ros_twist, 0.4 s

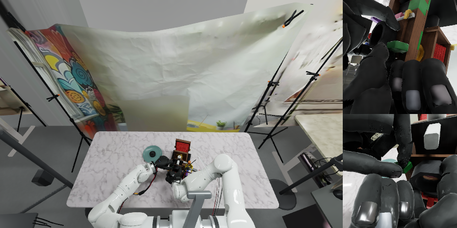R 416 24 184, 88 -43 -20, -20 -71 67, 49, tips 5 -118 215, 22 -174 204, 12 -122 113, 25 -126 115, 25 -115 98. L 414 45 207, -32 -75 -58, 87 -47 13, 2, tips -4 161 182, 5 156 185, -9 130 109, -4 127 98, 8 126 85. Camera -88 66 1320, 69 -1 -73, -1 -100 1

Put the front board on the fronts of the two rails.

right_twist: {linear: {x: 0.000, y: 0.000, z: 0.000}, angular: {x: 0.00, y: 0.00, z: 0.00}}
right_gripper: {position: 0.010}
right_thumb: {thumb_x: 0.000, thumb_y: 0.000, thumb_z: 0.000}
right_index: {index_x: 0.000, index_y: 0.000, index_z: 0.000}
right_middle: {middle_x: 0.000, middle_y: 0.000, middle_z: 0.000}
right_ring: {ring_x: 0.000, ring_y: 0.000, ring_z: 0.000}
right_little: {little_x: 0.000, little_y: 0.000, little_z: 0.000}
left_twist: {linear: {x: 0.001, y: 0.000, z: 0.000}, angular: {x: 0.00, y: 0.00, z: 0.00}}
left_gripper: {position: 0.003}
left_thumb: {thumb_x: 0.000, thumb_y: 0.000, thumb_z: 0.000}
left_index: {index_x: 0.000, index_y: 0.000, index_z: 0.000}
left_middle: {middle_x: 0.000, middle_y: 0.000, middle_z: 0.000}
left_ring: {ring_x: 0.000, ring_y: 0.000, ring_z: 0.000}
left_little: {little_x: 0.000, little_y: 0.000, little_z: 0.000}
